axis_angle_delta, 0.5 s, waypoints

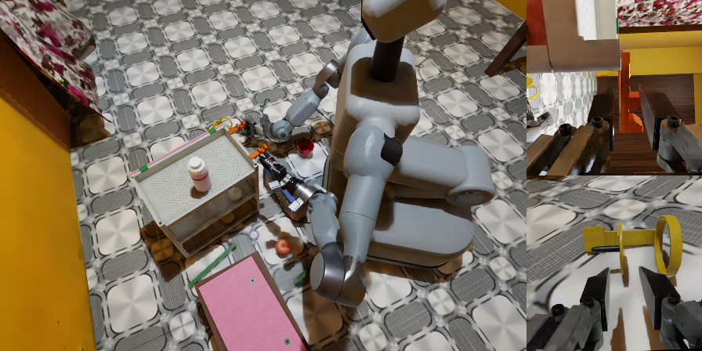R 554 -290 75, 91 -16 -37, -21 -97 -10, 26. L 327 100 422, 83 -55 1, -1 -1 100, 20. Camera 208 707 1366, 9 -49 -87, -98 -18 0

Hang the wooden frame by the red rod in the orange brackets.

right position: 0.1 0.0 0.0; rotation: -0.49 -0.63 0.61 0.8; gripper: 2.7
left position: -2.2 1.1 6.0; rotation: -0.23 0.97 -0.06 0.4; gripper: 2.3
